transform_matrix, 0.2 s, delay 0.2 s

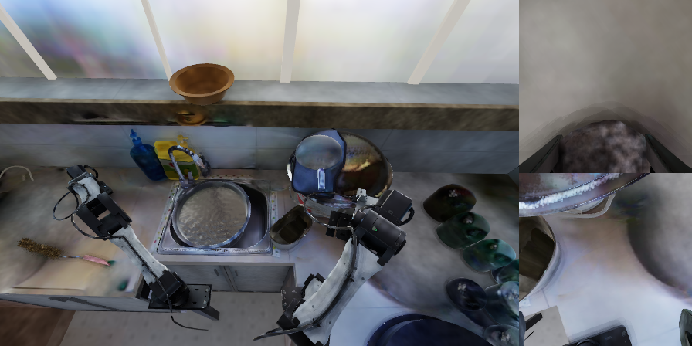R 137 -310 302, 45 -15 -88, -31 -95 1, 98. L 397 702 14, 25 38 -89, 83 -56 0, 50. Camera -122 -49 887, 62 1 -79, 2 -100 0
right matrix: 0.837 -0.308 0.452 0.137 -0.267 -0.951 -0.154 -0.310 0.477 0.008 -0.879 0.302; gripper: 0.098
left matrix: 0.500 0.829 0.252 0.397 0.737 -0.560 0.379 0.702 0.455 -0.003 -0.890 0.014; gripper: 0.050

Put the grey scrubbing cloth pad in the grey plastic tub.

right matrix: 0.837 -0.307 0.454 0.137 -0.266 -0.952 -0.154 -0.310 0.479 0.008 -0.878 0.302
left matrix: 0.514 0.819 0.255 0.382 0.728 -0.574 0.376 0.677 0.454 -0.008 -0.891 0.071; gripper: 0.045
